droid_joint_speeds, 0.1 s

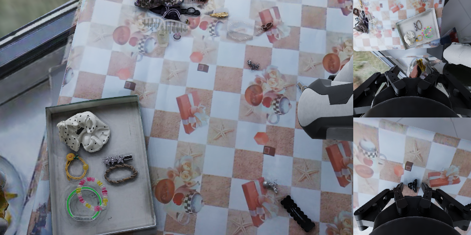R joints -19 21 10 -141 -11 161 35, 471 -363 23, 0 0 -100, -98 -21 0, 56. L joints -1 -41 -1 -152 0 113 45, 335 300 328, 3 1 -100, -100 4 -2, 85. Camera 86 -73 952, 34 5 -94, 14 -99 0

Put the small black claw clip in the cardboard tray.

[0.00, 0.00, 0.00, 0.00, 0.00, 0.00, 0.00, 0.33, 0.00, 0.00, 0.00, 0.00, 0.00, 0.00, 0.00, 0.00]
